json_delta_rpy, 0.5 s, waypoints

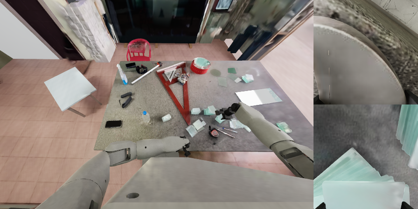R 472 -586 55, 1 0 -100, 100 -3 1, 56. L 217 -128 23, 0 0 -100, -56 83 1, 65. Base. Camera 161 61 884, 47 0 -88, 0 -100 0

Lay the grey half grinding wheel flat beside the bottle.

{"right": {"position": {"x": -40.5, "y": 25.8, "z": 39.5}, "rotation": {"roll": -0.3, "pitch": -0.1, "yaw": -2.6}, "grip": 0.55}, "left": {"position": {"x": 40.7, "y": 15.5, "z": 47.5}, "rotation": {"roll": -0.2, "pitch": 0.1, "yaw": -5.8}, "grip": 0.64}}
